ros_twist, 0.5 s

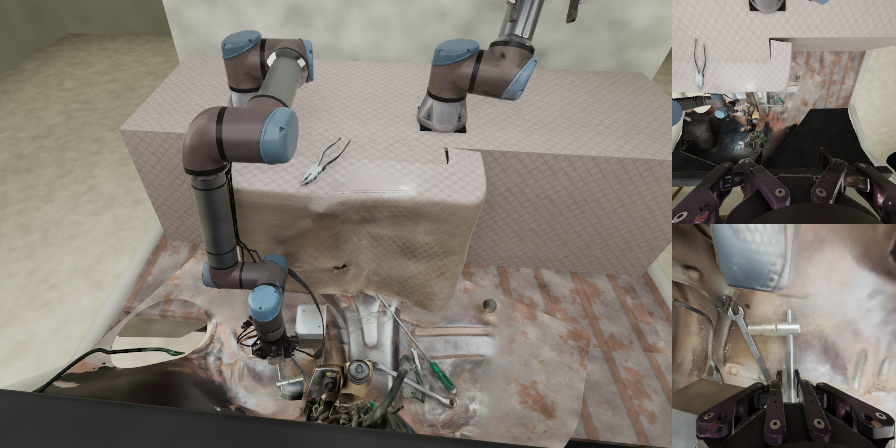R 590 -143 15, -3 1 -100, 33 -94 -2, 21. L 379 358 893, 46 2 -89, 1 100 3, 87. Camera 1117 82 1113, -71 -7 -70, -10 100 0

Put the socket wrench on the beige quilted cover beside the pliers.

right_twist: {linear: {x: -0.001, y: 0.000, z: -0.001}, angular: {x: 0.00, y: 0.00, z: 0.00}}
right_gripper: {position: 0.021}
left_twist: {linear: {x: 0.000, y: 0.000, z: 0.000}, angular: {x: 0.00, y: 0.00, z: 0.00}}
left_gripper: {position: 0.088}
